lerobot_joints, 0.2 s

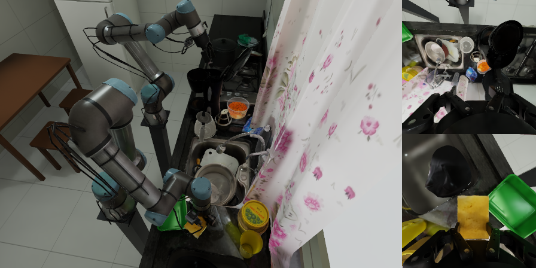R joints 71 -82 136 -144 -90 -79, 410 -312 95, 0 0 -100, -87 50 0, 71. L joints 73 -127 113 -103 -82 -16, 369 375 504, 47 0 -88, -2 100 -1, 88. Camera 470 -701 1150, -10 65 -75, 99 15 0
{"right_j1.pos": 71.1, "right_j2.pos": -82.5, "right_j3.pos": 136.2, "right_j4.pos": -143.8, "right_j5.pos": -90.0, "right_j6.pos": -79.0, "right_grip.pos": 81, "left_j1.pos": 73.2, "left_j2.pos": -126.7, "left_j3.pos": 112.6, "left_j4.pos": -102.6, "left_j5.pos": -82.1, "left_j6.pos": -16.3, "left_grip.pos": 100}

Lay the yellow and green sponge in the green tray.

{"right_j1.pos": 71.6, "right_j2.pos": -95.7, "right_j3.pos": 146.3, "right_j4.pos": -140.5, "right_j5.pos": -89.9, "right_j6.pos": -98.8, "right_grip.pos": 35, "left_j1.pos": 73.2, "left_j2.pos": -126.7, "left_j3.pos": 112.6, "left_j4.pos": -102.6, "left_j5.pos": -82.1, "left_j6.pos": -16.3, "left_grip.pos": 100}
